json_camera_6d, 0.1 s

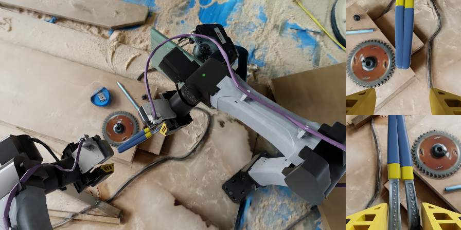R -36 25 618, -56 52 65, -47 -84 27, 29. L -177 108 570, 53 -15 84, 57 79 -22, 48. Camera 770, -1 -27 -96
{"right": {"position": [-0.036, 0.025, 0.618], "rotation": [-0.686, 0.154, -0.712, -0.471, -0.839, 0.272], "gripper": 0.029}, "left": {"position": [-0.177, 0.108, 0.570], "rotation": [0.633, -0.589, -0.503, 0.566, 0.795, -0.219], "gripper": 0.048}}

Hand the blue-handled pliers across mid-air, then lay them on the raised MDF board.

{"right": {"position": [-0.041, 0.024, 0.614], "rotation": [-0.667, 0.167, -0.726, -0.473, -0.848, 0.239], "gripper": 0.018}, "left": {"position": [-0.165, 0.095, 0.562], "rotation": [0.605, -0.579, -0.546, 0.552, 0.800, -0.237], "gripper": 0.048}}
